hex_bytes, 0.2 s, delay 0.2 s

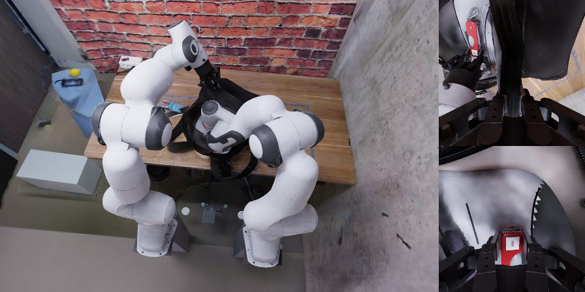R 12 1118 662, 10 98 20, -67 21 -71, 31. L 6 877 771, 48 86 -19, 64 -20 74, 14. Camera 1206, 2 88 47, 100 -2 0

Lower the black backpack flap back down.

8047E48058147FF7FCFFB8007FF801800800800FFB
